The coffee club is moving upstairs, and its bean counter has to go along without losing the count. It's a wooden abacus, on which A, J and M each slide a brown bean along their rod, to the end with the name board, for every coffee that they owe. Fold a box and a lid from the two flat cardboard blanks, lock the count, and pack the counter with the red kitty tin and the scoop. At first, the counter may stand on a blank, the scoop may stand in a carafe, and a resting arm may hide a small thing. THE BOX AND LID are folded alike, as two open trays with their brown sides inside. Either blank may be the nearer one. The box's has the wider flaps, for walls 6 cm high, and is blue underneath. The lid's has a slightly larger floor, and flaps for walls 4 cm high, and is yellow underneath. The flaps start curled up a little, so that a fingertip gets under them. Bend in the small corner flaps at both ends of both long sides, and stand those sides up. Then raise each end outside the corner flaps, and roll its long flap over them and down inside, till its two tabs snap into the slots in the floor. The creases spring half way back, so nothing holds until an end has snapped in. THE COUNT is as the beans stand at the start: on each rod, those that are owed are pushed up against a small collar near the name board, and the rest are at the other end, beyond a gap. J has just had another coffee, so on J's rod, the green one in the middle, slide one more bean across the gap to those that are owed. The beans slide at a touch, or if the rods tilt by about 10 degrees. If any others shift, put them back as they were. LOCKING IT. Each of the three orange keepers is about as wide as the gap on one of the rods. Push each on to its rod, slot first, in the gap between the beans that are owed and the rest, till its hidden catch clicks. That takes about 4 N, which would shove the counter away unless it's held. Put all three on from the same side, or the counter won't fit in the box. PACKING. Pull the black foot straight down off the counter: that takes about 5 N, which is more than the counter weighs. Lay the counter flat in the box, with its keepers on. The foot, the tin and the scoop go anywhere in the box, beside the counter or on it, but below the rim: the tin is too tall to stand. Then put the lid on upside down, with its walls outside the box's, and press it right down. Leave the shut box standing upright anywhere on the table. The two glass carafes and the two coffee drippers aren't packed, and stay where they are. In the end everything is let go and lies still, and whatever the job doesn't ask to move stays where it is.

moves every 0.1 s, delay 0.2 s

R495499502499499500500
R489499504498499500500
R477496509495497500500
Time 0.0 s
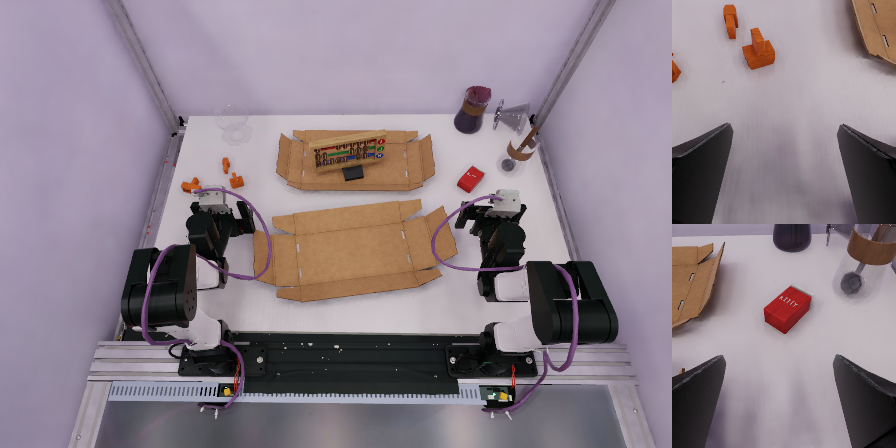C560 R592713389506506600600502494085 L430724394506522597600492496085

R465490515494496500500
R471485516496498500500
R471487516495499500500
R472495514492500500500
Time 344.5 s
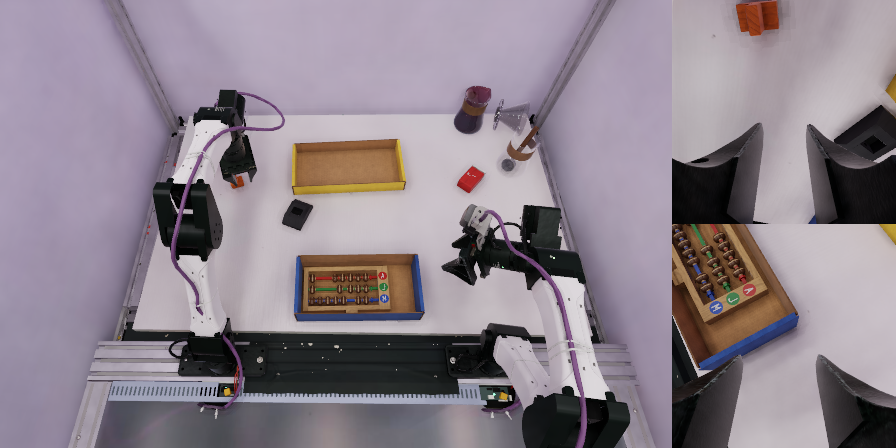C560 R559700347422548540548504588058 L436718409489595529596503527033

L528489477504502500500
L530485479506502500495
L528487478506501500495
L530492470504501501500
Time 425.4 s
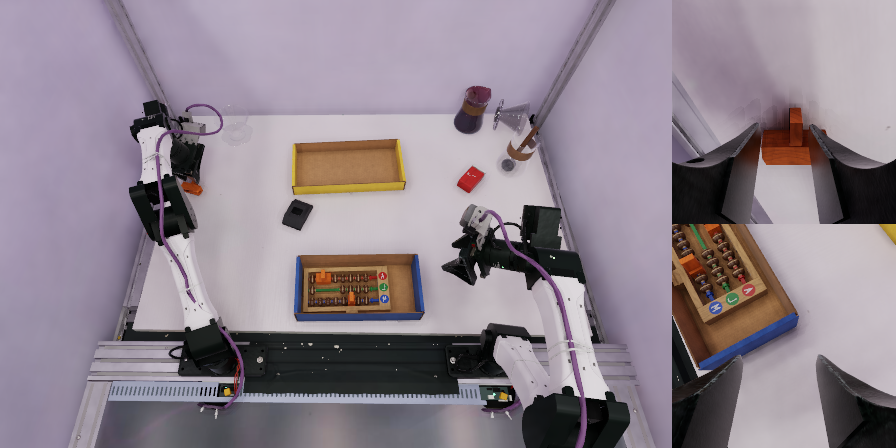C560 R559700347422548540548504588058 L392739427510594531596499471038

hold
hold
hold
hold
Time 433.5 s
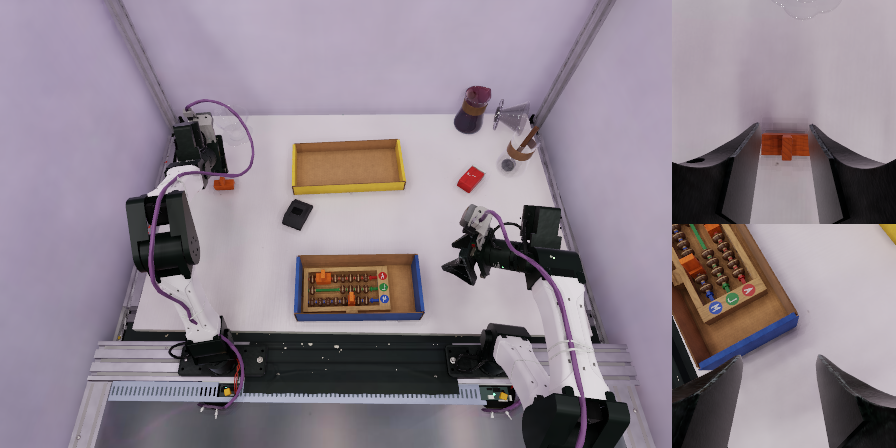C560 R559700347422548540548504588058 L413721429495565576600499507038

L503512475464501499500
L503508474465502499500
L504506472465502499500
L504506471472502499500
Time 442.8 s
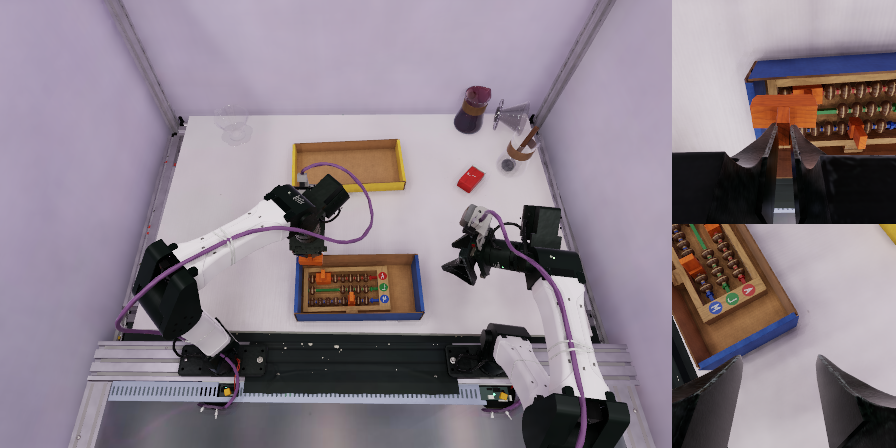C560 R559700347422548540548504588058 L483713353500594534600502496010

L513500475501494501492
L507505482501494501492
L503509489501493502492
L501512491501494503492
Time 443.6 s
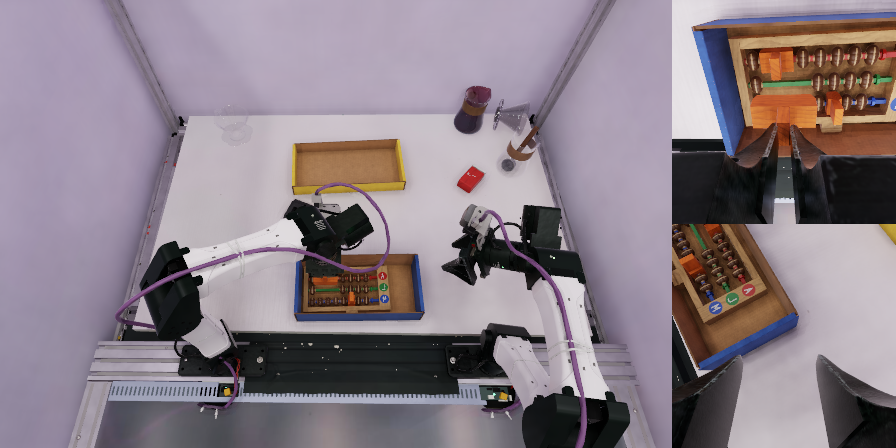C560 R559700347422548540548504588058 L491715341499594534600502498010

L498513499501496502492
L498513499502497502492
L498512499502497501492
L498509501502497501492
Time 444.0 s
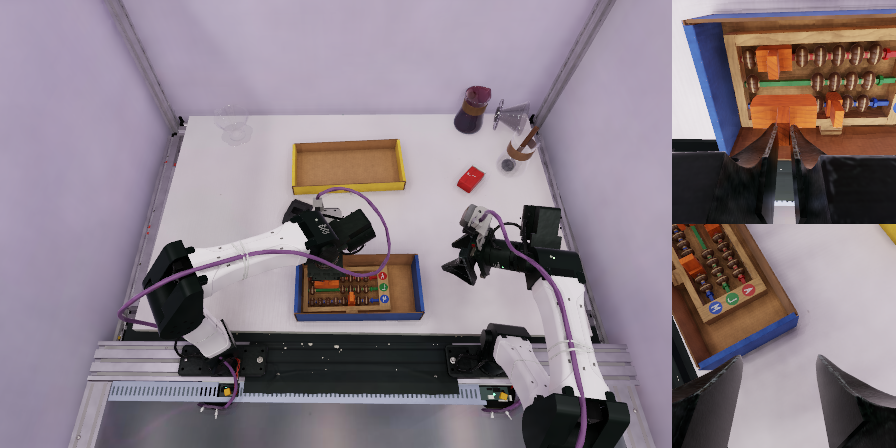C560 R559700347422548540548504588058 L492718340498594534600502499010

L497506502502496501492
L497504503502496501492
L496504502502497502492
L495504502501497502492
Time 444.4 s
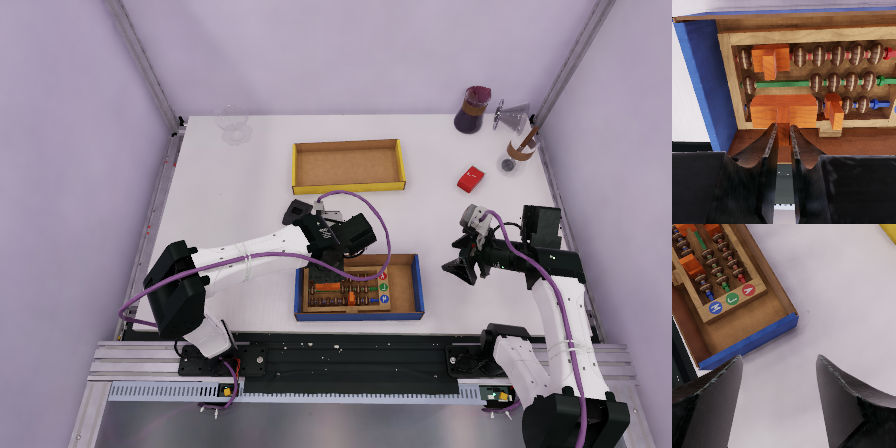C560 R559700347422548540548504588058 L492719340499594534600501500010

L495504502501497502492
L495504502501497502492
L495504502501497502492
L495504502501497502492
L495503502501497502492
L495503501501498502492
L496503501
L496502501
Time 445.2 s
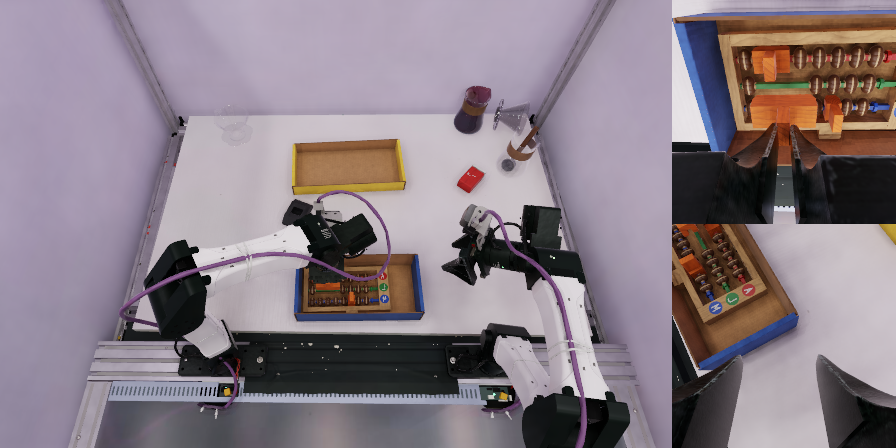C560 R559700347422548540548504588058 L492720340498594535600502501010

L496502501
L497502501
L496502500
L496502500
L497502500
L497501501
L497501501
L497501501
L497501501
L497501501
L497501501
L498501500
hold
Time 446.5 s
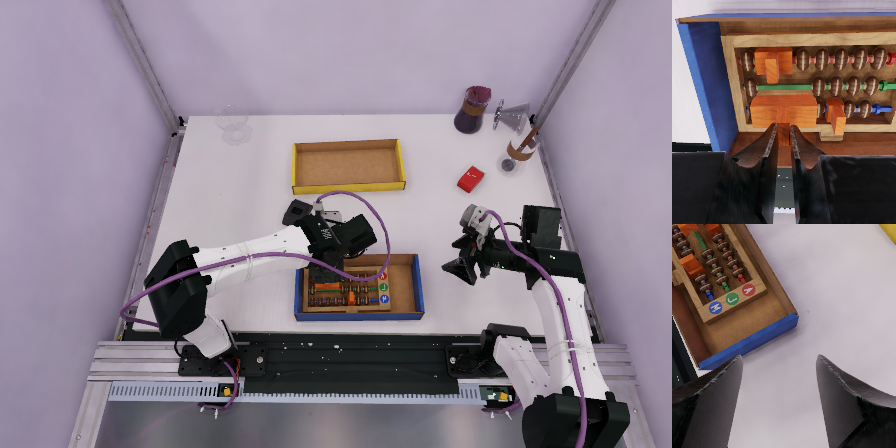C560 R559700347422548540548504588058 L492720341497593535600503501010

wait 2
L500506500
L500510501
L501513501
L502509502
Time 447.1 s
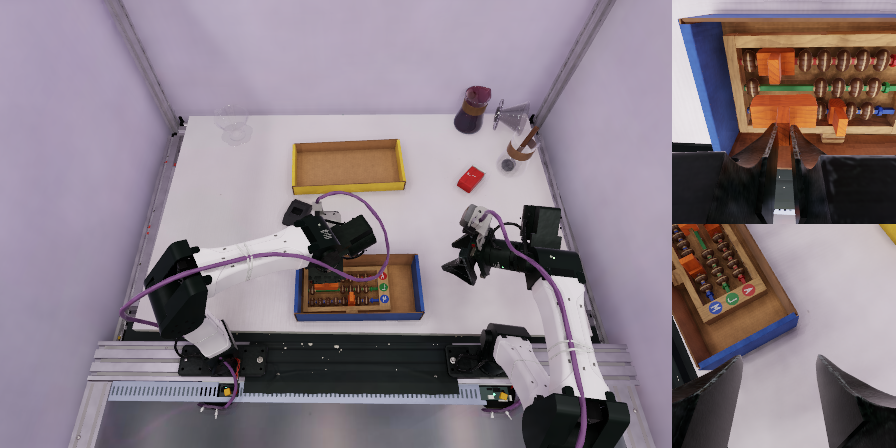C560 R559700347422548540548504588058 L491721340496593535600504502010

L504507502
L505506503
L504508502
L503510502
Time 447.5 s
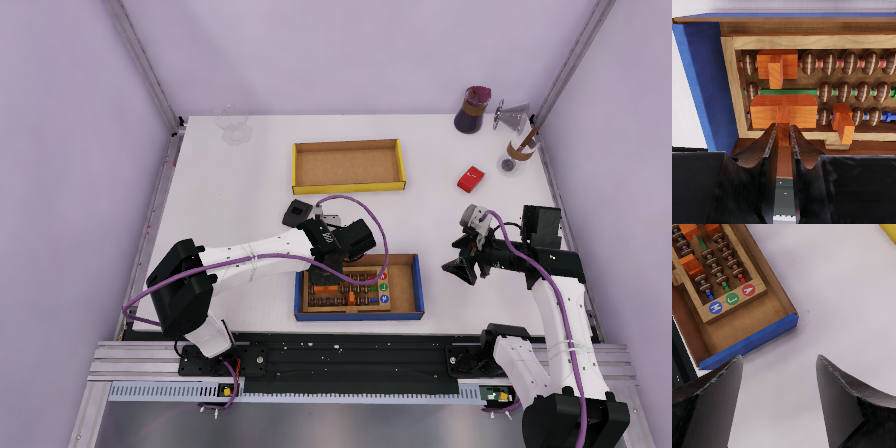C560 R559700347422548540548504588058 L491724340496593535600504502010

L503509502
L503505502
L504502502
L503500502
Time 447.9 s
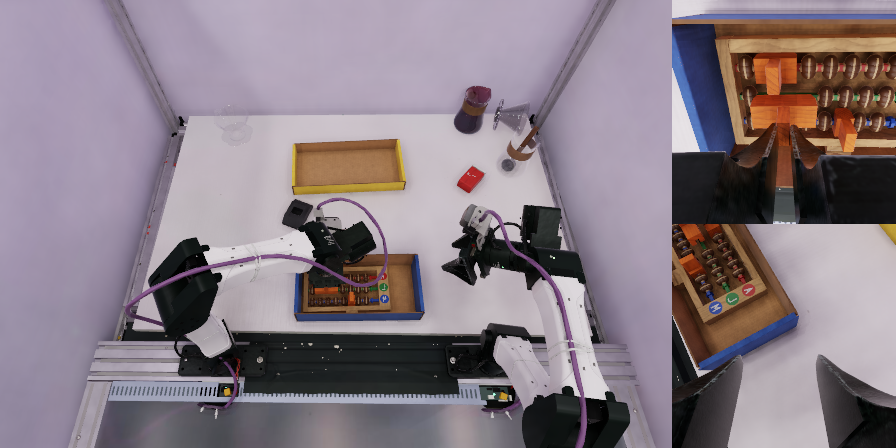C560 R559700347422548540548504588058 L491727340495594535600504502010

L502500501
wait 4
L502503503
L502506505
L500507503
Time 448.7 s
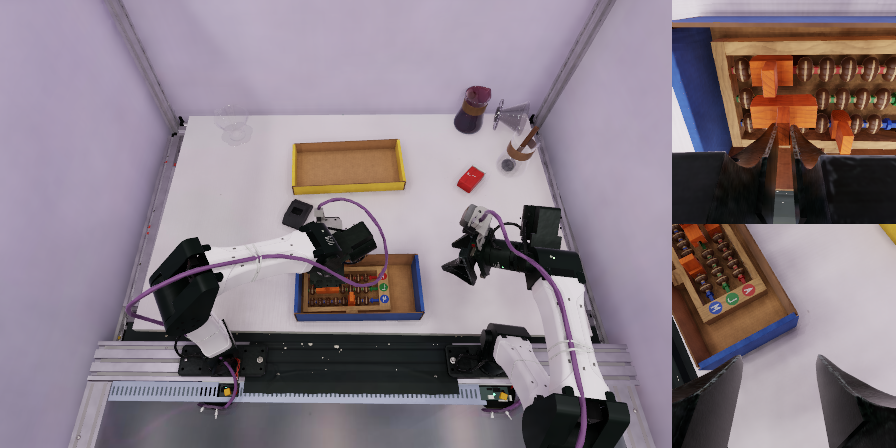C560 R559700347422548540548504588058 L492727341496593536600503502010

L498505501
L498503499
L500501498
L502500499
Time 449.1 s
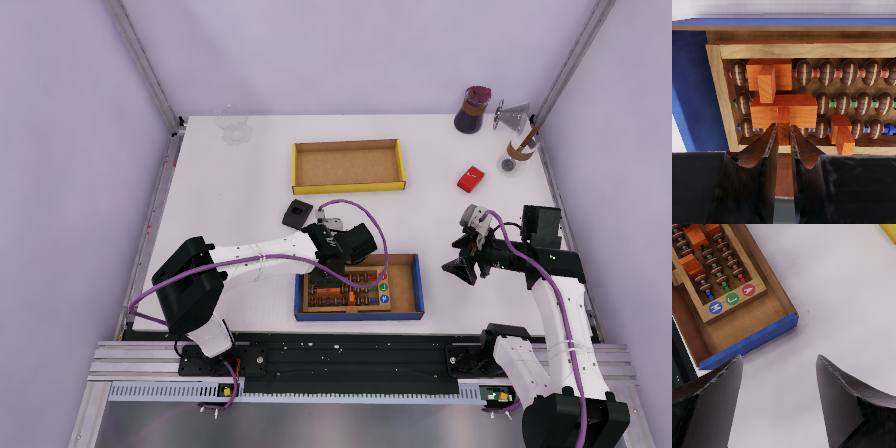C560 R559700347422548540548504588058 L492729341496593535600504502010

L502500499
L502500502
L502501503
L501501504
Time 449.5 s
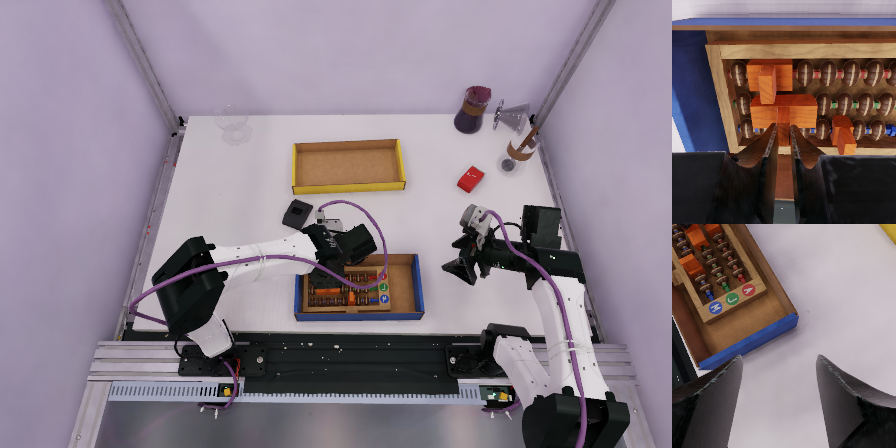C560 R559700347422548540548504588058 L492730341496593535600504502010

L500501504
L500504502
L500507501
L500511501
L500515501
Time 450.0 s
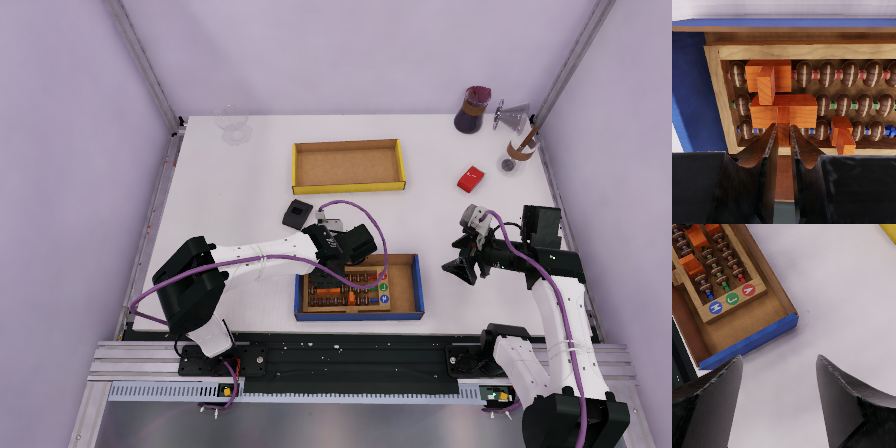C560 R559700347422548540548504588058 L492730341496593536600503502010

L500515501
L501516501
L501515501
L501515501
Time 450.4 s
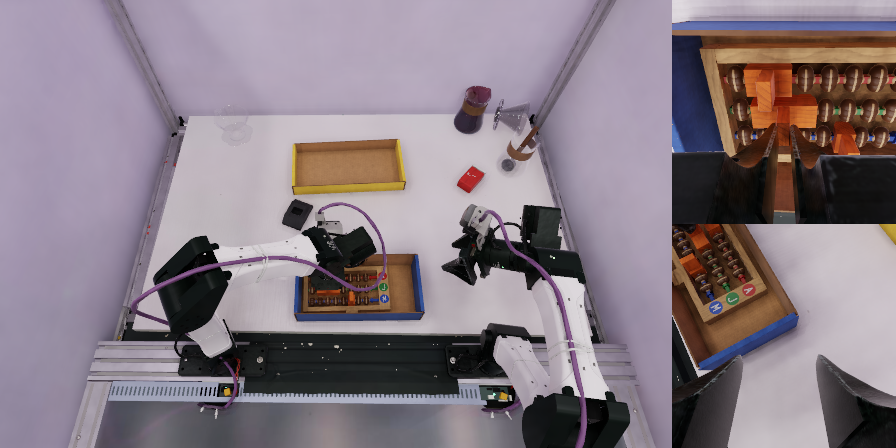C560 R559700347422548540548504588058 L492732341496593536600503502009

L501514501
L501514501
L501514501
L501506500
L501498500
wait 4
L501495500499500500514
L501490500499500500506
L501488500499500500517
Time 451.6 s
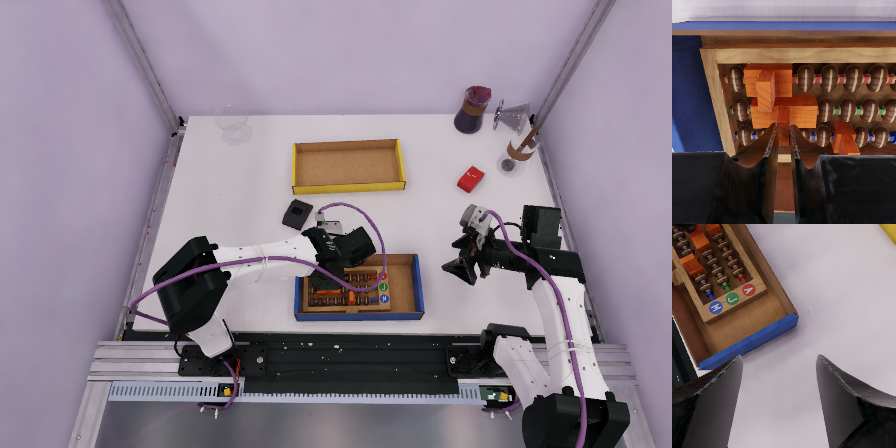C560 R559700347422548540548504588058 L492732341496593536600503502010

L501486500499500500508
L503472501500500499508
L502459501
L502459501
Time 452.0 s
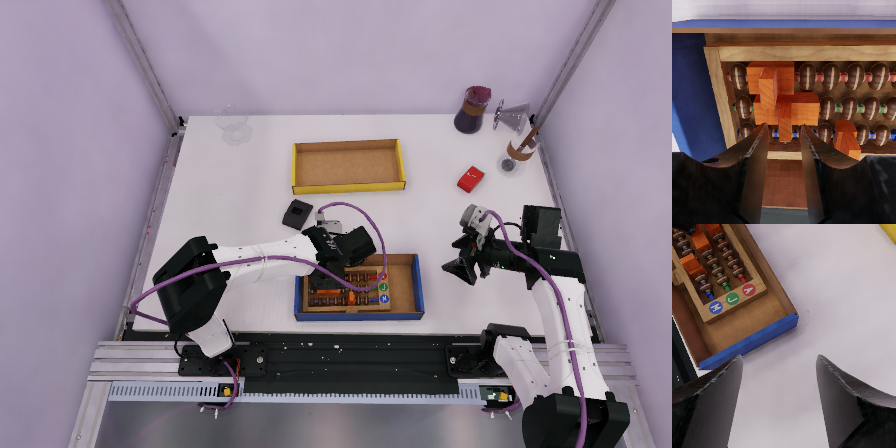C560 R559700347422548540548504588058 L492731341495593536600504502026

R506502513498502497507 L498461506500501499514
R512504527496503494507 L491466509499503500514
R518505540494504491506 L488466514499504500510
R523504548495505488507 L485470526499507499534
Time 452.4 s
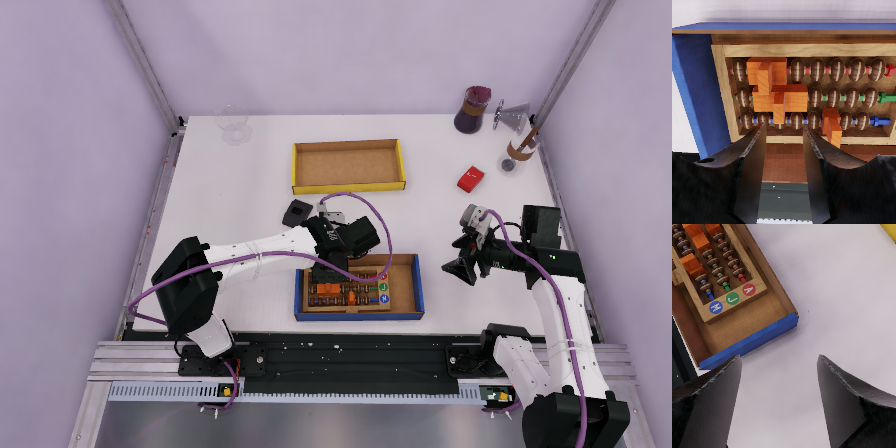C560 R560701348422549539548507587064 L493722343496593536600504502039

R525503549497505487506 L483475533499511498533
R526502548498505486500 L482479538499514498524
R520499535501503489500 L490483527499514497500
R520501535500503489506 L495485529500515496506
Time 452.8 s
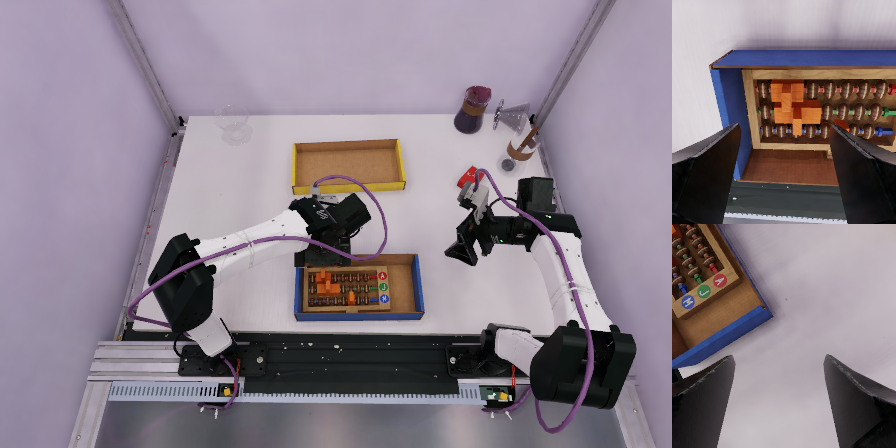C560 R565704362428560535552512585070 L486718353494593535600507500073

R521502534498504488506 L497489532500516495506
R524502542497505487500 L494491541500516495500
R519503532497504489500 L496492536500513495500
R519505529495504489505 L498495535500514495500
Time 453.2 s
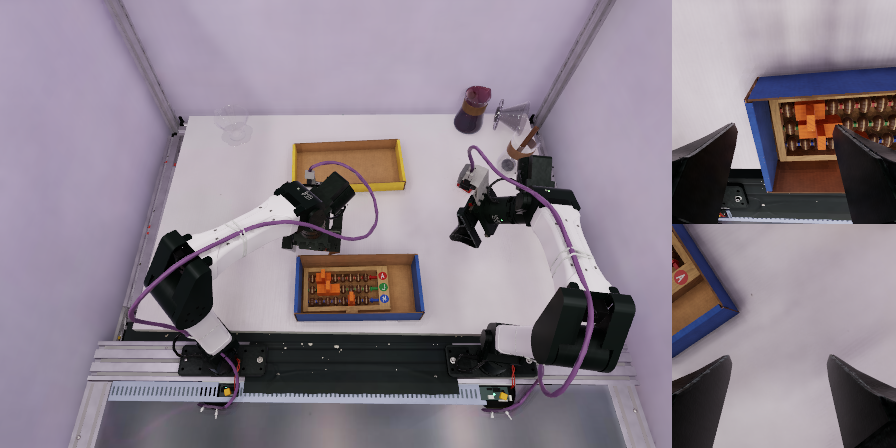C560 R570704373435567536555509583076 L481716362497594535599506490078

R520506529494504489505 L499495536501515495500
R523505537494504488500 L496495544501516495500
R519506528495504490500 L497494538502513495500
R519509525494503490500 L498495538502514495500
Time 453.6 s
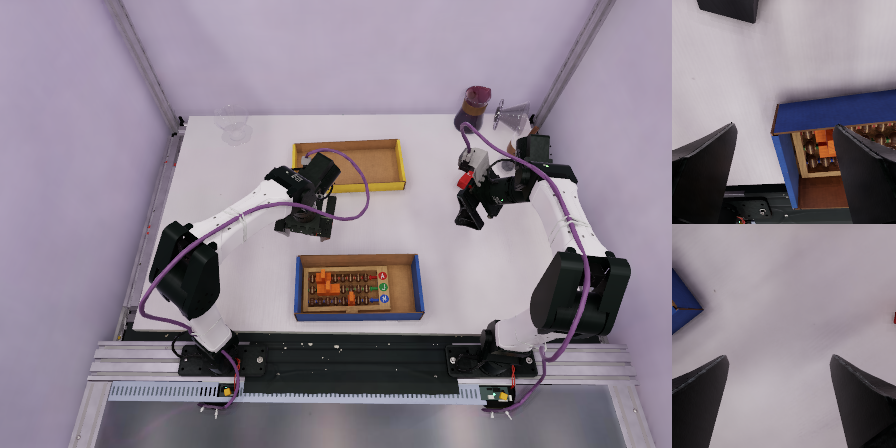C560 R576706384442574535559508580081 L477717372500594533598506482078

R520509525494503490500 L498496538502515494500
R522509534493504489500 L496497546502515494500
R518509526495503491500 L497496539502512494500
R518511524494503491500 L498502537502512495500
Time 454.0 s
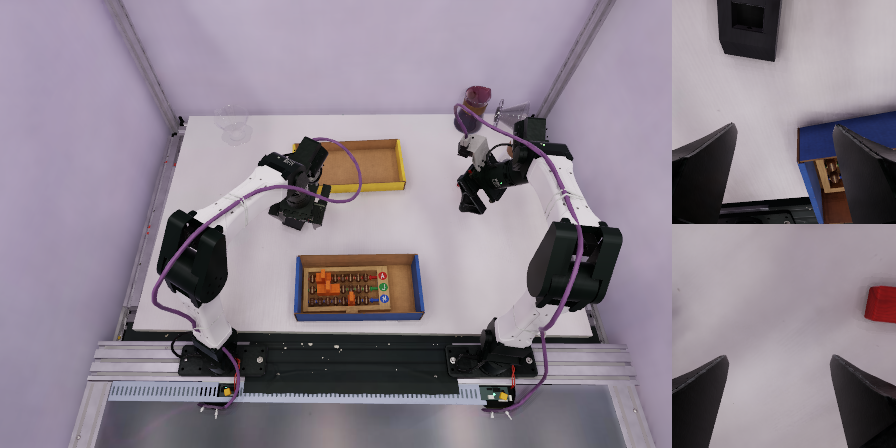C560 R580708392448579533561508579081 L474719380503595532596506474078

R519512523494503492500 L499507535502512494500
R522513533495503492500 L497511541503512494500
R518513524496502493500 L498508535503509494500
R517515522495502493500 L503500524504507494500
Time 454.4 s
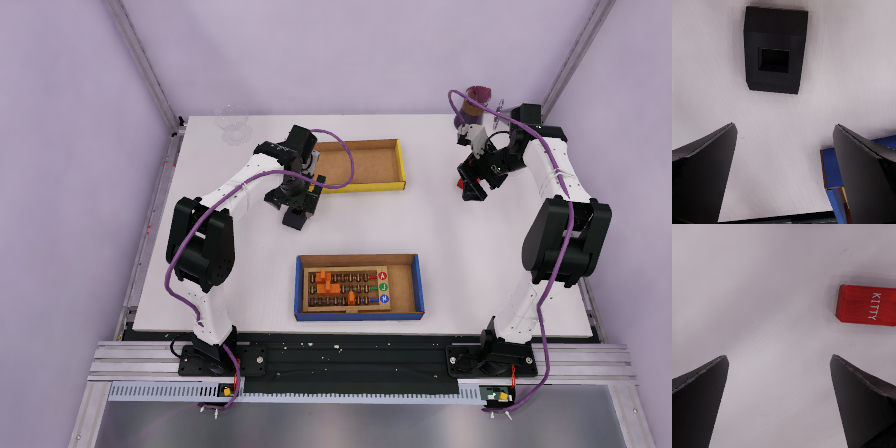C560 R585712404454584531564507577081 L470724391505595530594505467078

R519514523495502492500 L510491515505507494500
R521513531496502492500 L512486512505506494500
R519513523496502493500 L511486510504505494500
R517514515494502494500 L511487510504504494500
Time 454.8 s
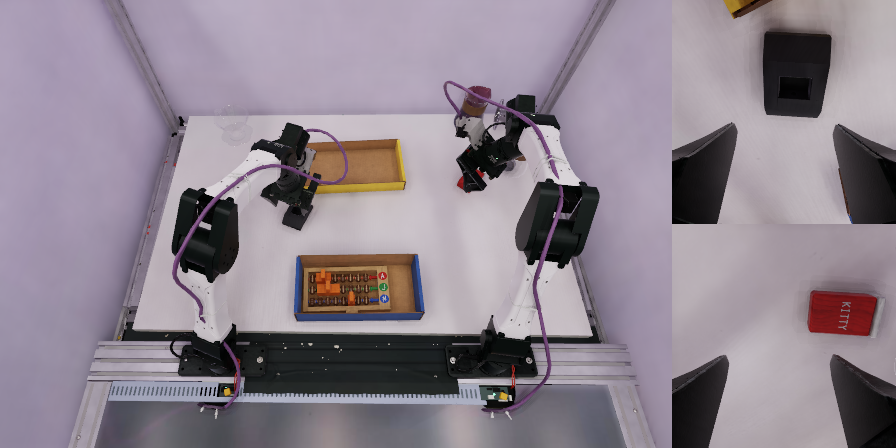C560 R589717413459586529565506576081 L467727395506595529593505464078

R516511510494502494500 L511487509504504494500
R515507512496502494500 L511488509503503494500
R513508510496502494500 L511488508503503494500
R512508506496502495500 L511488509503503494500
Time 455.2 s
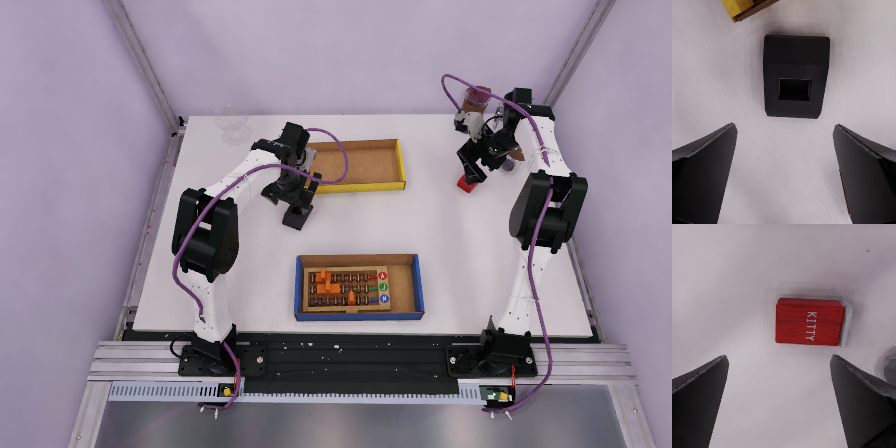C560 R592721420462589527566505575081 L468727395506595530593505464078

R511506505496501496500 L510489508503503494500
R510505504496501496500 L510489507503503494500
R510505503496501496500 L510489507503503494500
R510506502496501496500 L510489507503503494500
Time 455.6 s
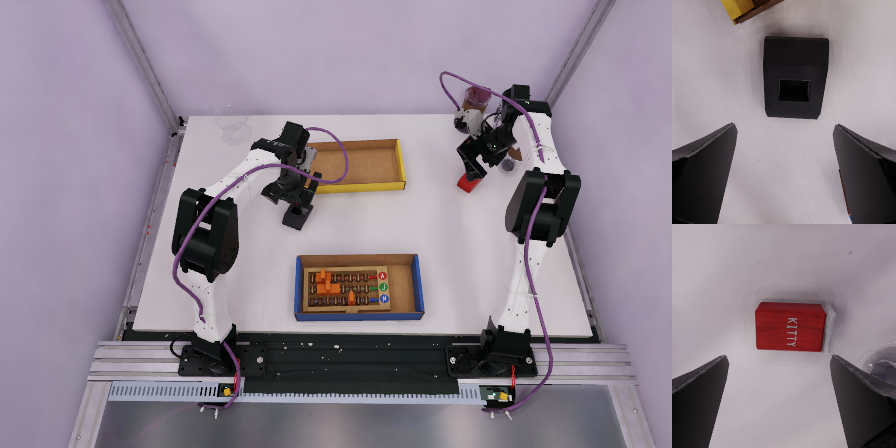C560 R594723423465590526567505574081 L468727396507595530593505464078

R510506501496501496500 L510489507503503494500
R509504500497501497500 L510489507503503494500
R508503498498501497500 L509489508503503495500
R507501496498501498500 L506490507503502496500
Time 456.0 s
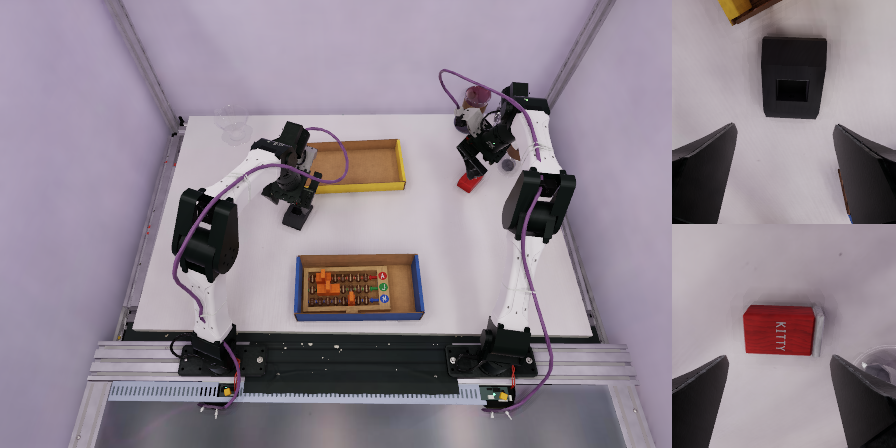C560 R595724425466591525567505574081 L469726396509595530593503463078

R506501496498501498500 L503494505502501498500
R506501496498501498500 L501497502
R505501496498501498500 L500498501
R505501496498501498500 L500498501
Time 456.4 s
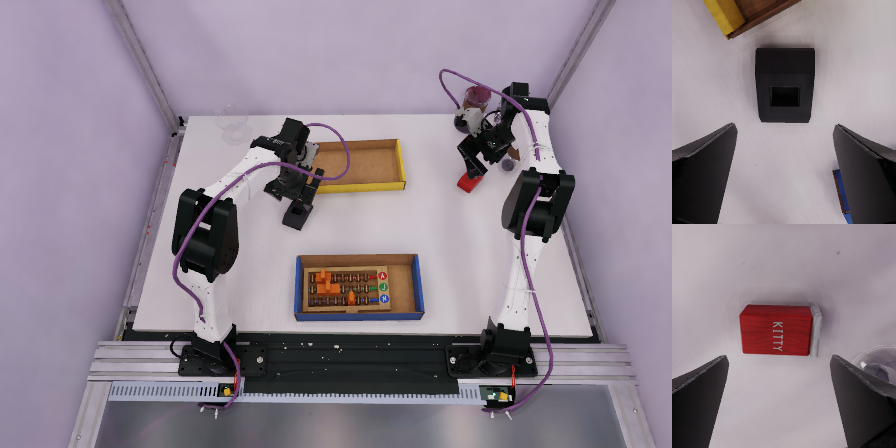C560 R595724425466591525567505574081 L470725397512594531592501461078

R505501496498501498500 L500498501
R505501496498501498500 L500498501
R505501496498501498500 L500498501
R505501496 L500498501
R504500497 L500498501
R502500499 L500498501
L499498501
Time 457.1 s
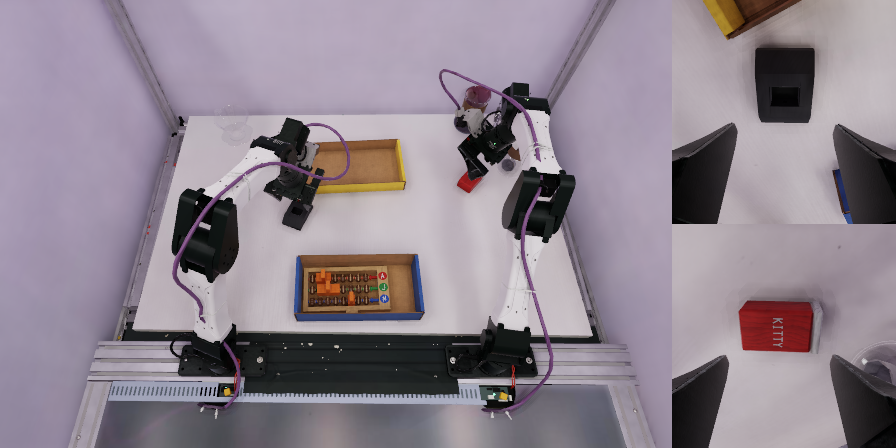C560 R596725424467592523568505573081 L470725397512594531592501461078

L499498501
L499498501
L499498501
L499498501
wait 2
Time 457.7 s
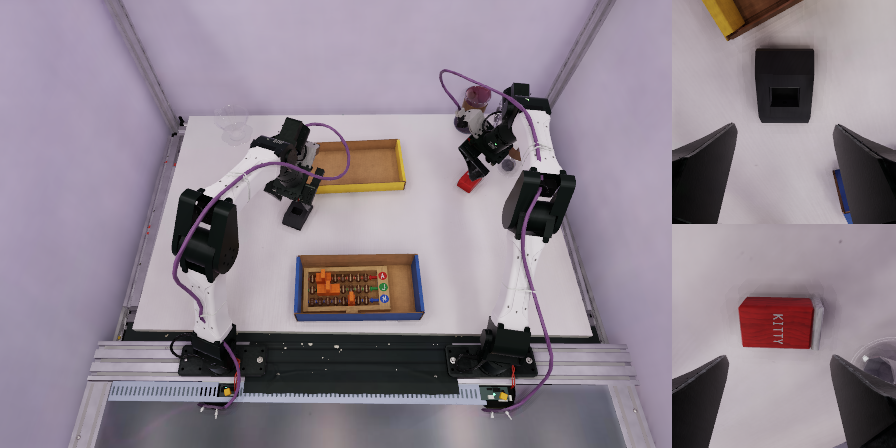C560 R597724424468592523568505573081 L471724397512594532592501461078

hold
hold
hold
hold
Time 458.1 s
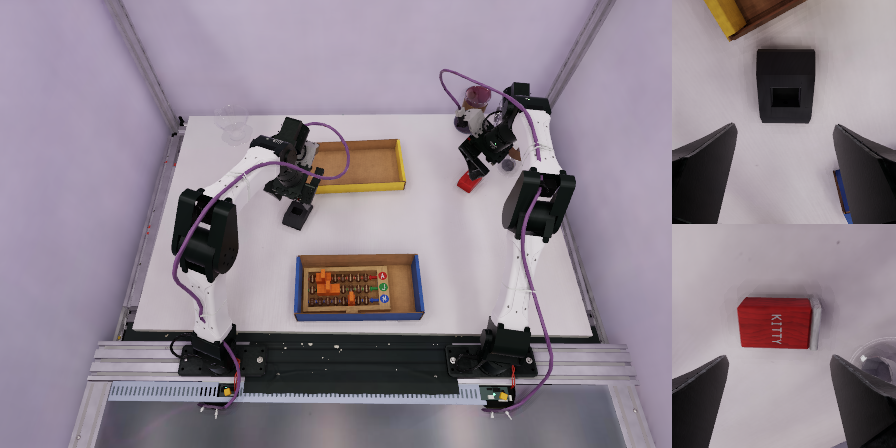C560 R597725424468592523568505573081 L470724398512594532592501461078

hold
L500509499
L500518499500501500500
L499527498
L498535496
L499535497
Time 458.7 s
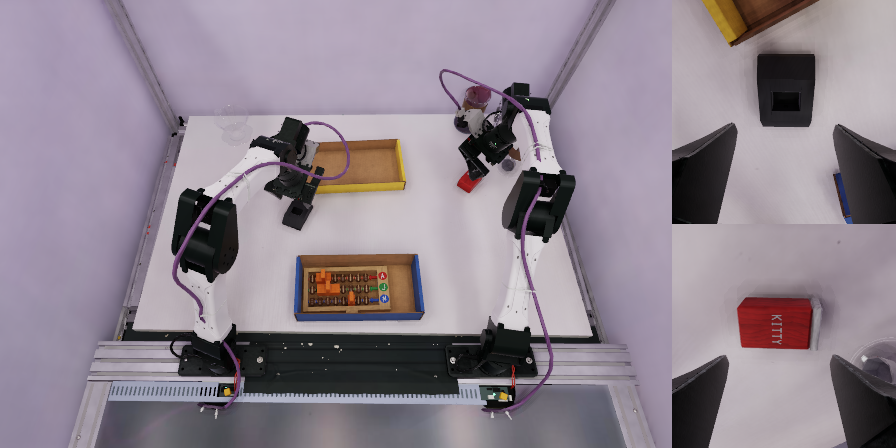C560 R597725424468592523568505573081 L471726398513593533592501461078

L500532501
L502532503
L501535501497501501500
L499533497496501502500
